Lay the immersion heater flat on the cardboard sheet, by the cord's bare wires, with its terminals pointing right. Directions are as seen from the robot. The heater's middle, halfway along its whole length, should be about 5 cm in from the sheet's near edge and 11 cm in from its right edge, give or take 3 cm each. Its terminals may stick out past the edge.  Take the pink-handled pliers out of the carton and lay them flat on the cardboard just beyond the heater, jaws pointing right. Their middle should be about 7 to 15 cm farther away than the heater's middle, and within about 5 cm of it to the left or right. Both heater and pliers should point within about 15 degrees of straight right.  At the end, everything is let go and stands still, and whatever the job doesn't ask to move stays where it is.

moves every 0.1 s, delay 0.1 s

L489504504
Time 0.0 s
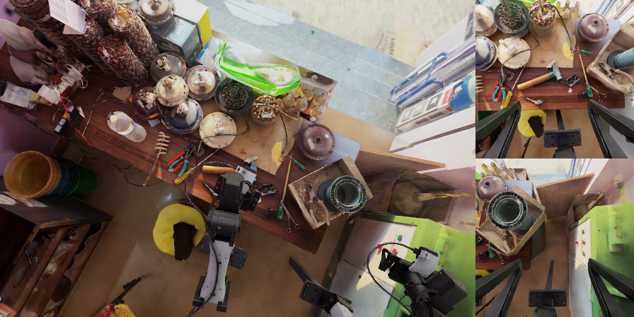C581 R630721201519587546592501460098 L501723259521588541591497459098

L479509509500499500500
L469514513499499500500
L468516515
L468517516499502500500
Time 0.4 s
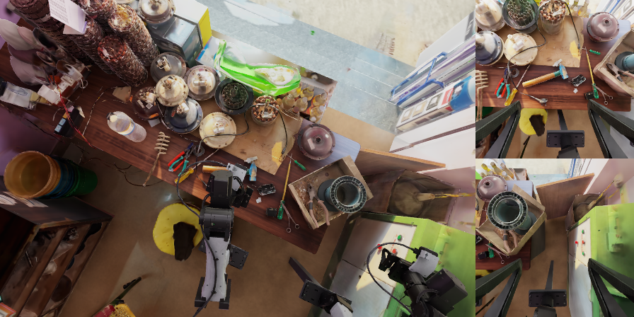C581 R630721201519587546592501460098 L492725262518589542593498464098

L481512511500504500500
L480511511500504500495
L475512513501503499495
L468516516
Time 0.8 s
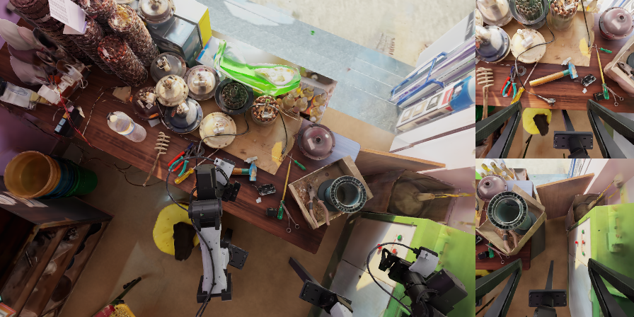C581 R630721201519587546592501460098 L483730266517590541594498466095

L478514511499503499500
L479513511500504499500
L475512514501503499500
L467515517
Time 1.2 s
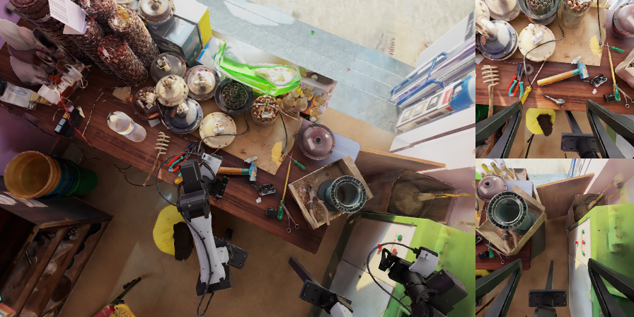C581 R630721201519587546592501460098 L473734270516590540594498467094

L477512513500503499500
L477510513501503499500
L474507516502502500500
L466508520503501500500
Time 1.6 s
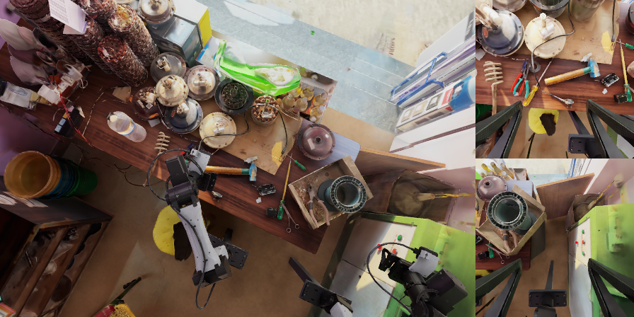C581 R630721201519587546592501460098 L463741274516591537595497468094

L474504517504502500500
L474502517504502500494
L471501519505502500494
L464504522504501501500
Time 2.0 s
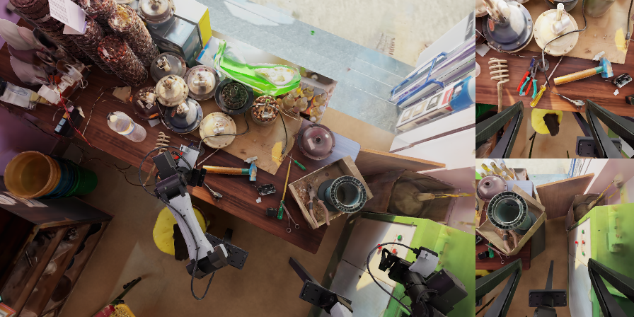C581 R630721201519587546592501460098 L452746278515592537595496470088

L473504517504501500500
L473504518504501501500
L470503520504501501500
L463506523504500501500
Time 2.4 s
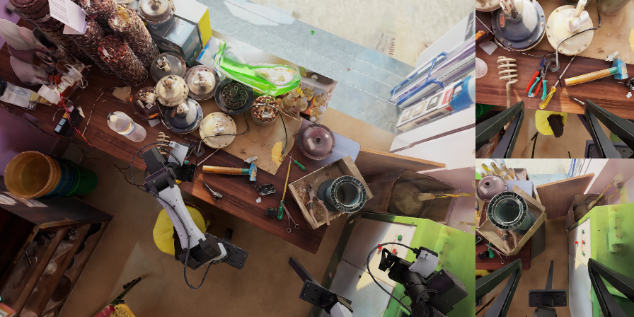C581 R630721201519587546592501460098 L442750283514592537596497472088

L472505517503501500500
L472506517503501500500
L470505520504501501500
L465509521504500501500
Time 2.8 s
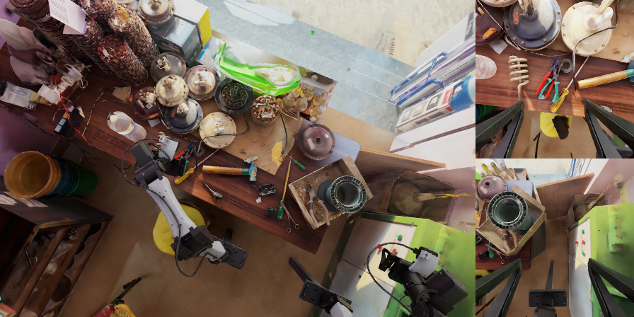C581 R630721201519587546592501460098 L432754288513592537596497473088

L473508515503501500500
L473509516503501500494
L470508520504501500494
L466513521503500500500
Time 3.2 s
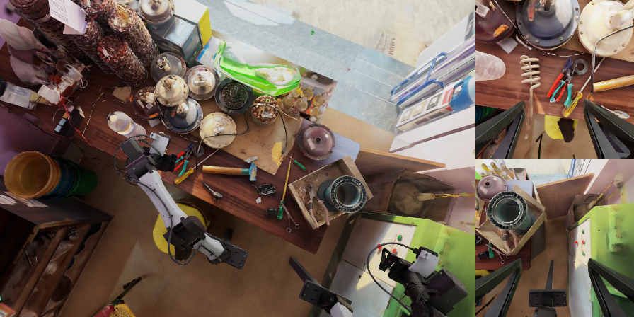C581 R630721201519587546592501460098 L424759291512592536597498475084

L475512515
L479515515
L481513516503502500500
L480514517503501500500
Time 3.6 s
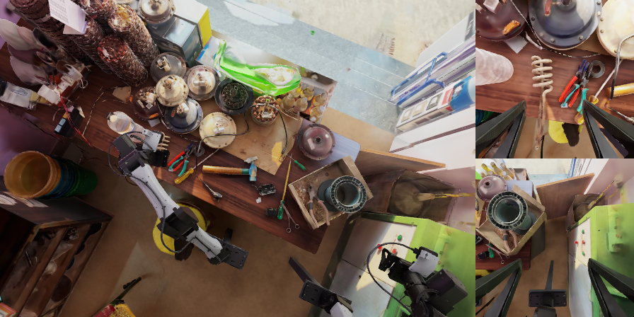C581 R630721201519587546592501460098 L414765297511592536597498475083

L482515514
L486511511
L489508509503501500500
L491505509503501500500
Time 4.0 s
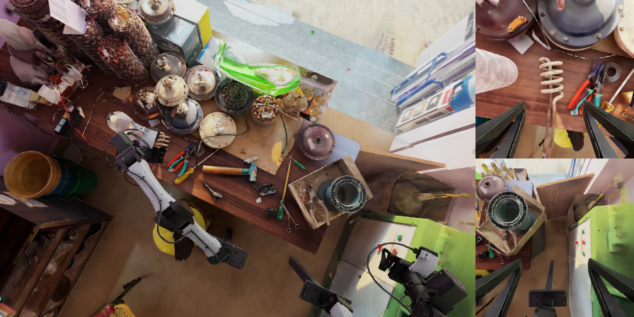C581 R630721201519587546592501460098 L410771300512593536597497476083

L492505509503501500500
L492505509503501500500
L493506507503501499500
L492505508503501500500
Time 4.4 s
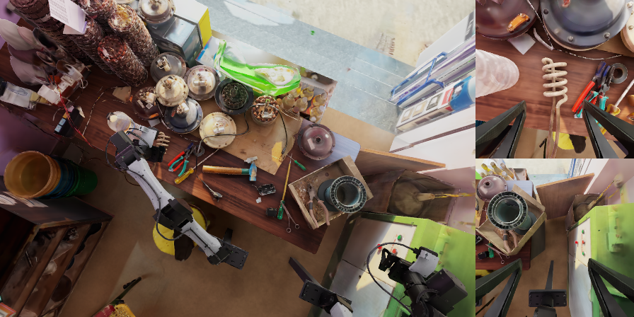C581 R630721201519587546592501460098 L409774301511593536597497476083

L492505508503501500500
L493503507503501500500
L495501505503501500500
L495498504503501500500
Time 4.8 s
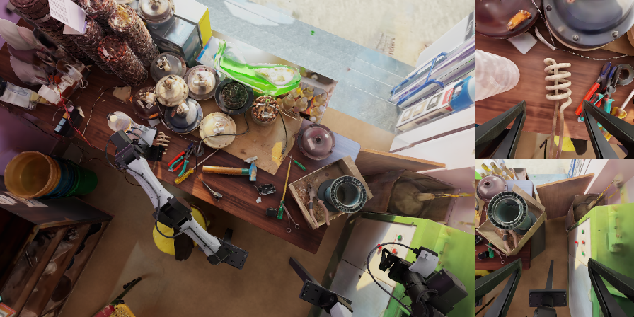C581 R630721201519587546592501460098 L408776302511593536597497476083

L496498504503501500500
L496497504503501500500
L496498504503501499500
L497499503
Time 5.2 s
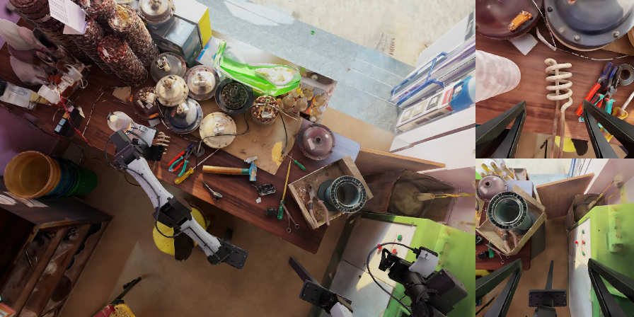C581 R630721201519587546592501460098 L407775303511592537597498476083

hold
hold
hold
hold
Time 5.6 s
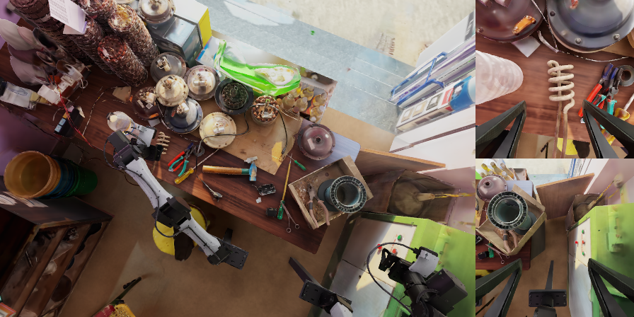C581 R630721201519587546592501460098 L406775303512592538597498475083

hold
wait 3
L506507499
L511515497500498500500
L515523495
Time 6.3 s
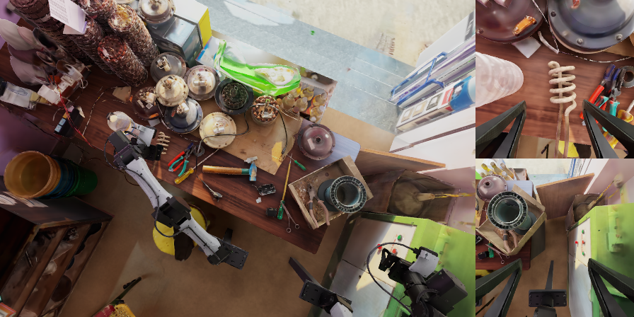C581 R630721201519587546592501460098 L406778304512591539597498475083

L514512495
L511500500501497502500
L510495502501498503500
L508490502501498503500
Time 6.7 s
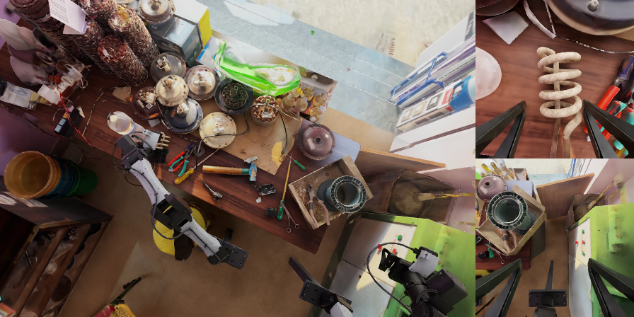C581 R630721201519587546592501460098 L408789302514592537597495476083

L506491501501498502500
L504491501501498503500
L504492501501498503500
L504494501501498502500
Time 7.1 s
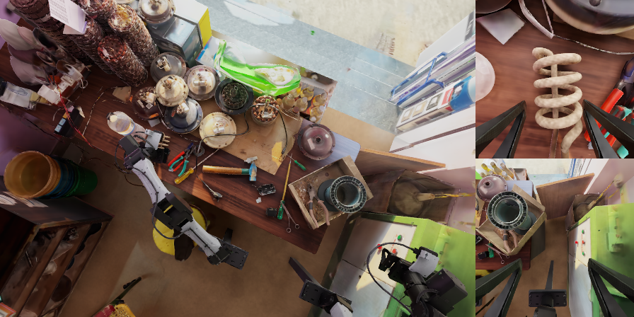C581 R630721201519587546592501460098 L409791303514592538597495476083

L505494501
L505495502
L506494501
L506493501
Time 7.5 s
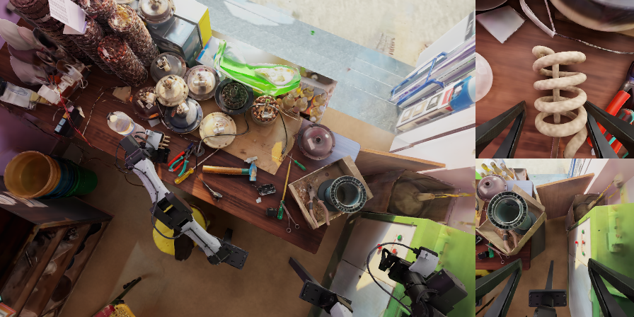C581 R630721201519587546592501460098 L409793303513591538597496477083

L506492500
L505492500
L505492500
L505492500
L504491500
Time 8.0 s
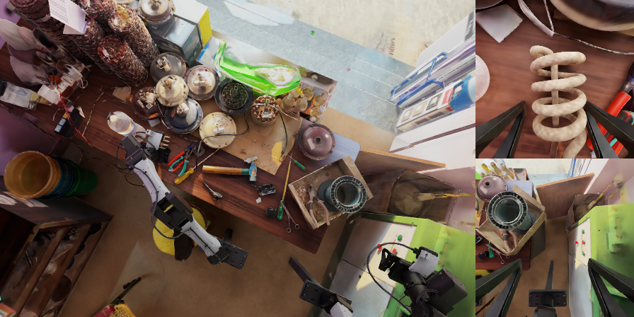C581 R630721201519587546592501460098 L410794303513592538597495477083

L501489501
L499490501
L498495500
hold
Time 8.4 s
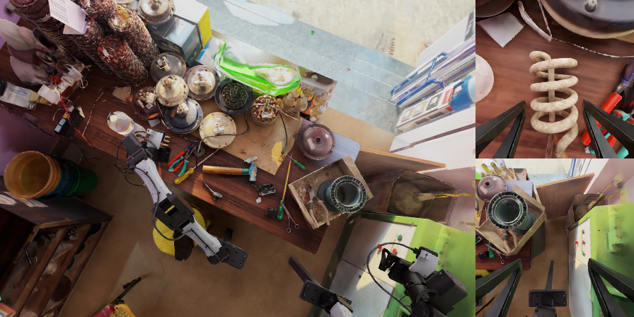C581 R630721201519587546592501460098 L410791304511592539597497478083

L500503499
L500502499
L500502499
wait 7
L500501500499500500460
L500501500499500500460
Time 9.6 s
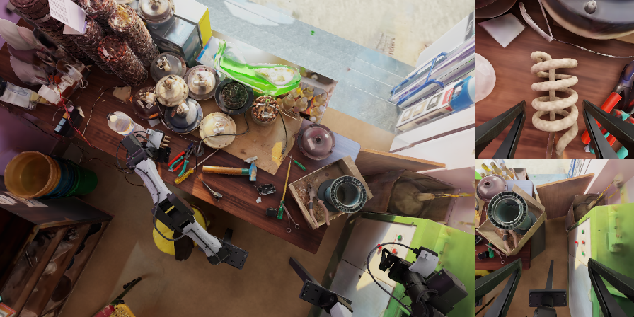C581 R630721201519587546592501460098 L410790304511592539597498478072

L500501500500500500460
L499501500500500500460
L500501500500500500460
L499501500500500500460
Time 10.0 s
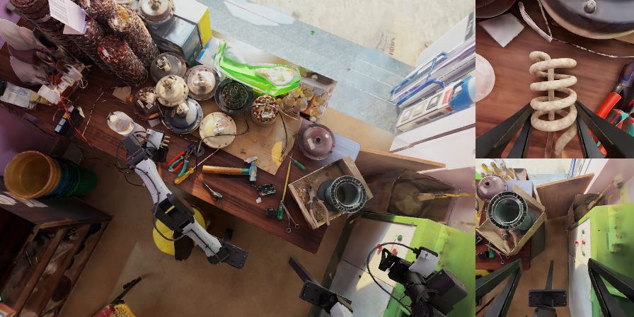C581 R630721201519587546592501460098 L411790304511592539597497478057

L502490499
L504478497500499500490
L508457496500497501490
L512437495501495502490
L522423499505490504490
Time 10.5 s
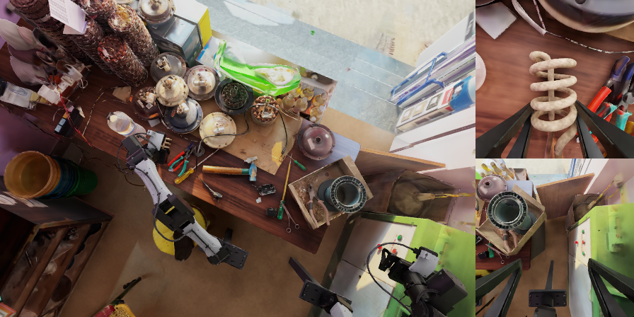C581 R630721201519587546592501460098 L413789299514594532598492480057

L515430509510492506490
L526430505509488505490
L535453500506485502490
L542472495503481500490
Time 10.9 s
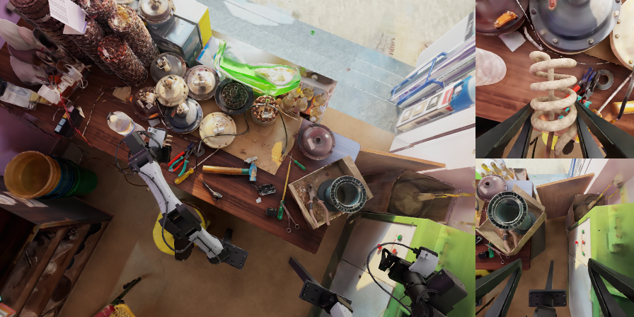C581 R630721201519587546592501460098 L422770299506593536599498489057

L541480496503480500490
L540483495503479500490
L538483495503477501490
L534483495503478501490
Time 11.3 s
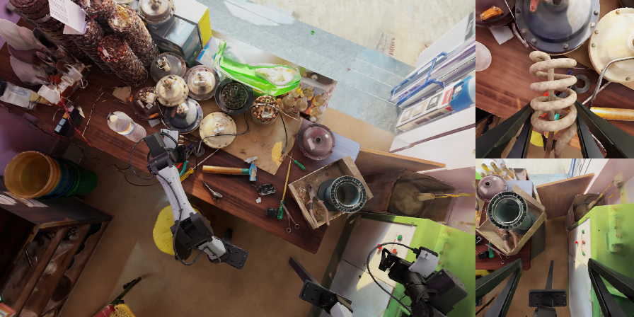C581 R630721201519587546592501460098 L435769297501593536600498504057

L535484496504477501490
L535485496504476501490
L532486495504477501490
L533486496505476502490
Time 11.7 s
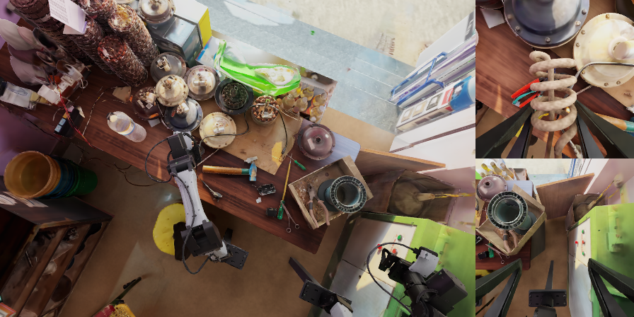C581 R630721201519587546592501460098 L451768295494594534597498523057

L532486496505475503490
L530486496505476503490
L531486496505476502490
L531487493504475502490
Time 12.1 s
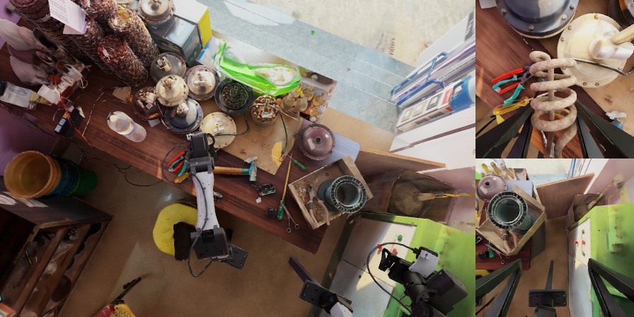C581 R630721201519587546592501460098 L463768294487594532592499538057

L529488493504475503490
L530488494505475503490
L530487496506474504490
L527486499507475504490
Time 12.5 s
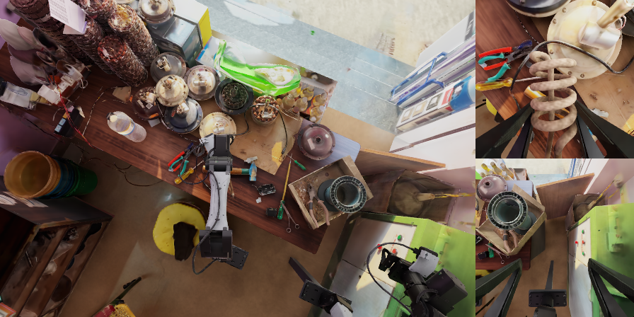C581 R630721201519587546592501460098 L478769290480595525582502557057

L528487506508475504490
L530490512509474504490
L528495513507475504490
L528500517507476504490
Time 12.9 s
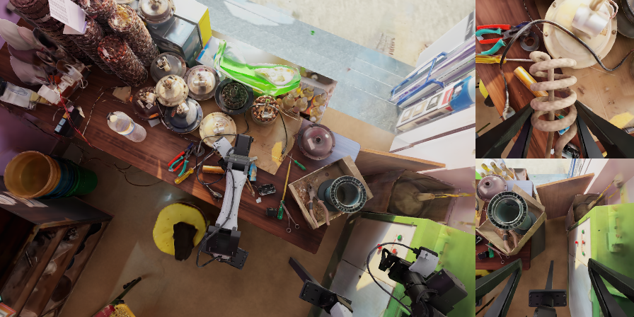C581 R630721201519587546592501460098 L489767289475594522572503570057

L527502523507476504490
L527504527508476504490
L526509530508478504490
L523514530507479504490
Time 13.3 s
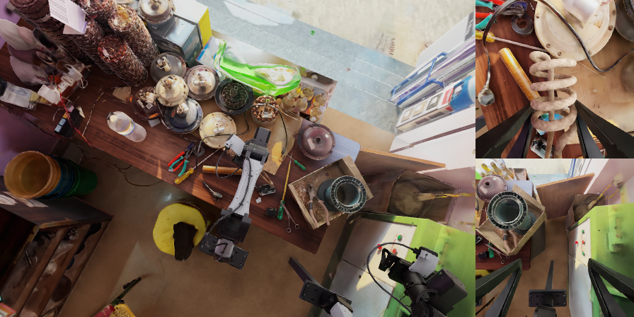C581 R630721201519587546592501460098 L500771293470594516557504582057

L520516531507481504490
L512520524507485504490
L506521517507490504490
L501519512506493504490
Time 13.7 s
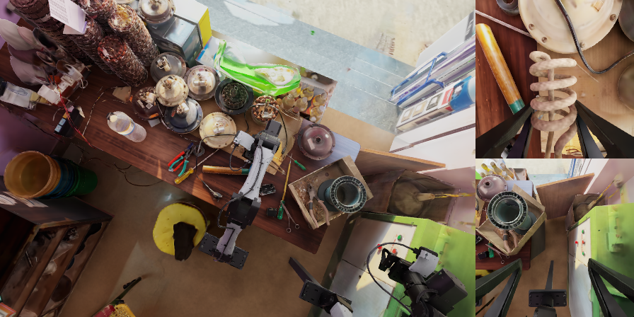C581 R630721201519587546592501460098 L508780300467594512542504591057

L498516510505495504490
L496512505503497505490
L495514502501498506490
L494515500500499506490
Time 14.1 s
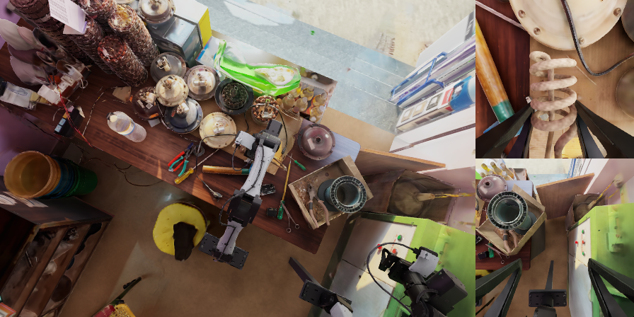C581 R630721201519587546592501460098 L509783302467594514538499592057

L494516500501500506490
L494516499500500506490
L494513500500500506490
L495511501501500505490
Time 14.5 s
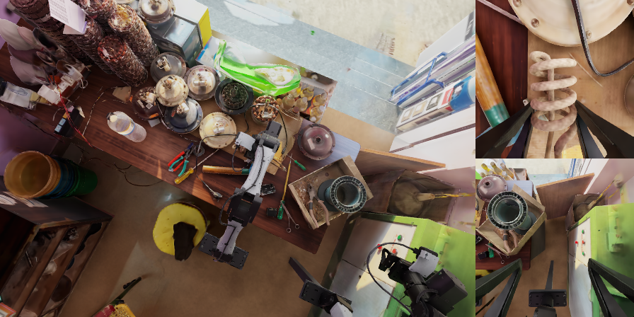C581 R630721201519587546592501460098 L509787302467593514538500592057

L495513501501500505490
L494511499500500506490
L494508500500500506490
L494506500500500506490
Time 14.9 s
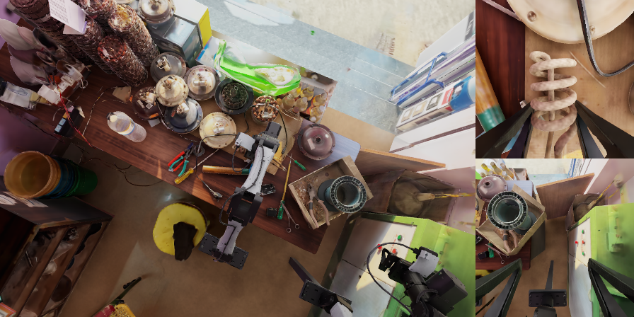C581 R630721201519587546592501460098 L509789302467593514538499592057

L495505500500500506490
L494505501500500505490
L495505501501500505490
L495505501501499504490
L496504500500499503490
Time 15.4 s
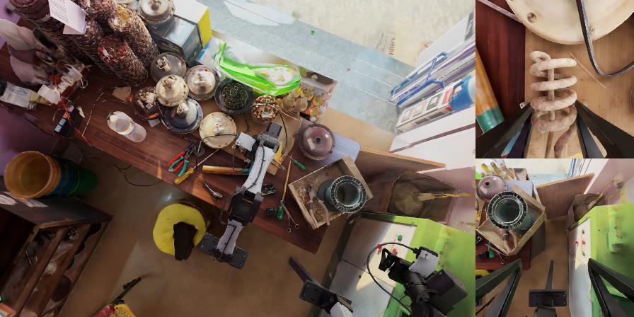C581 R630721201519587546592501460098 L509789302465593515539500592057

L497503499
L498502499
L499502500
L499502499
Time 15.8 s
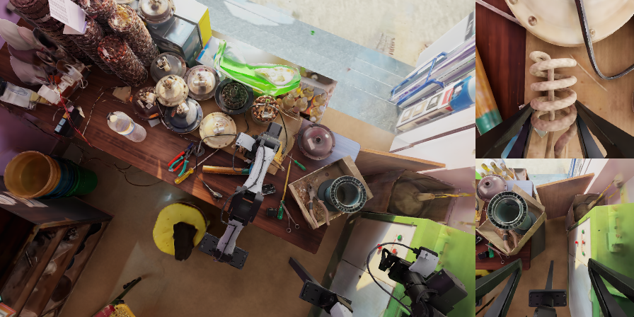C581 R630721201519587546592501460098 L508790303463592515538500592057

L499502499
L500502499
L500502499
L500502499
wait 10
L500501499500500500517
L500501499500500500517
L500501499499500500515
L501498502
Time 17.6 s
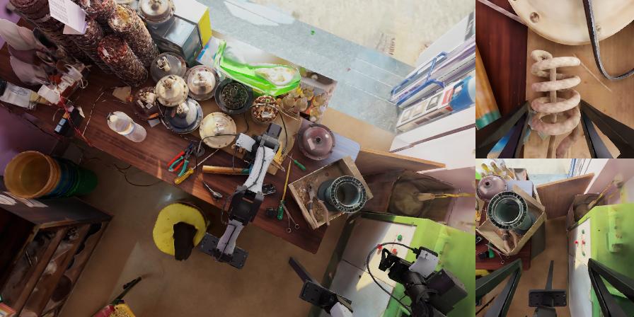C581 R630721201519587546592501460098 L508791302462592513538502593073

L502495504
L503494504
L505483503502502498500
L507473502501503497500
L513453500501506495500
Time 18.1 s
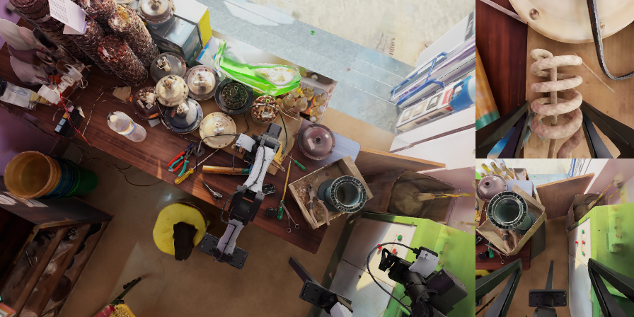C581 R630721201519587546592501460098 L508791301462592513538503592073

L519438499501508493500
L531435491503514491500
L543436484505519489500
L546450475504521489496
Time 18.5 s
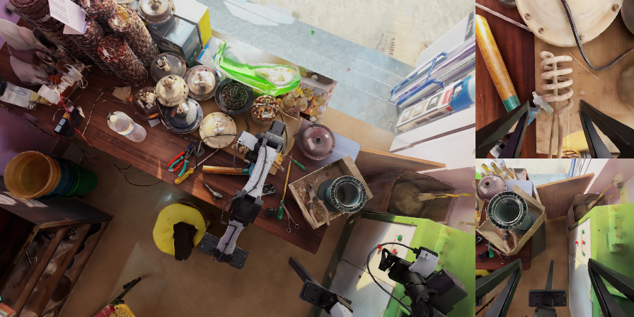C581 R630721201519587546592501460098 L514776299468594514546502589073

L544463472502521490500
L536477471500519492500
L534486471499519493500
L535487469499519494500
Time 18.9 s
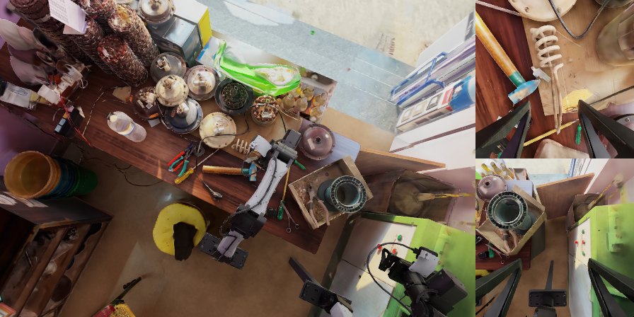C581 R630721201519587546592501460098 L526769291478596520560497580070

L535485469500519493500
L536484469501519493493
L535484469501519492493
L533486470500518493500
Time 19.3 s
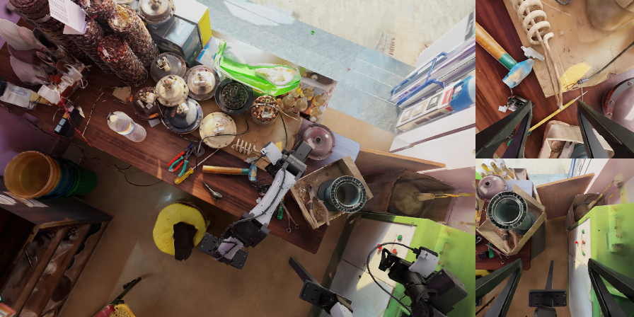C581 R630721201519587546592501460098 L539768282488597523574493567063

L533488469499519493500
L534489468499519493500
L533490468499519493500
L534491468499519492494
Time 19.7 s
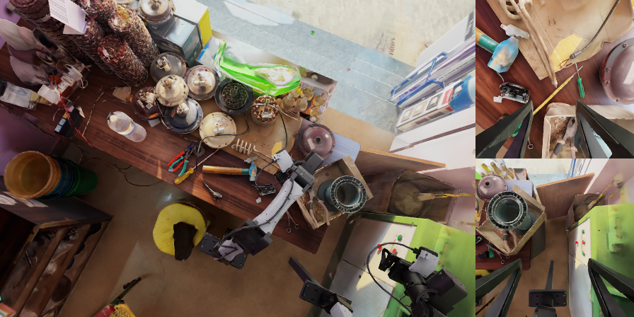C581 R630721201519587546592501460098 L549768274496597522583491555063

L534492468498519492494
L533493468498518493500
L532494469498518493500
L528494471498516493500
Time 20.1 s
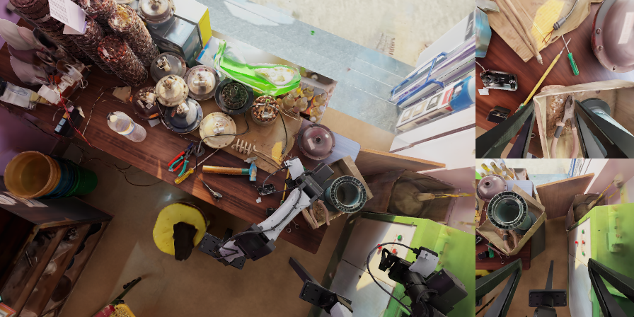C581 R630721201519587546592501460098 L561770265507598520591486539057

L523494474498515494500
L519493478499513495500
L515492482499511496500
L513492484499509496495
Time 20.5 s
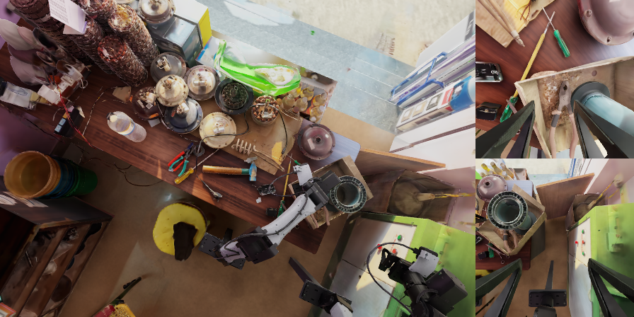C581 R630721201519587546592501460098 L568771259512598517594483529057

L511493487499508496495
L510493488500507496500
L510494488500507497500
L509495488499507497500
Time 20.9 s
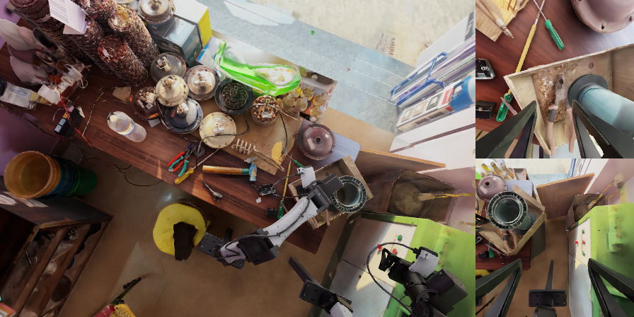C581 R630721201519587546592501460098 L571771257515598516595482526053

L508495488499507498500
L508495490499507498500
L506495492500506498500
L505495493500505498500
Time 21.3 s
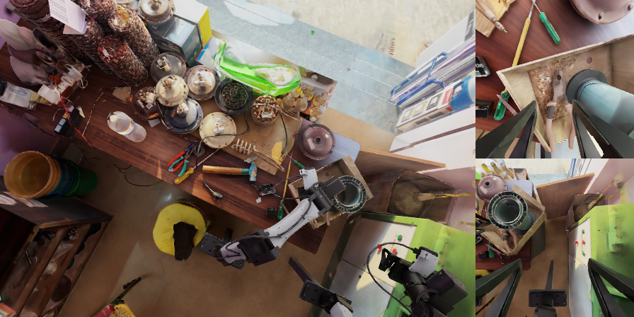C581 R630721201519587546592501460098 L572771255516598515596481523053

L504495495500504498500
L504495495500504498500
L504495495500504498500
L503495495500504498500
L502495495500503498500
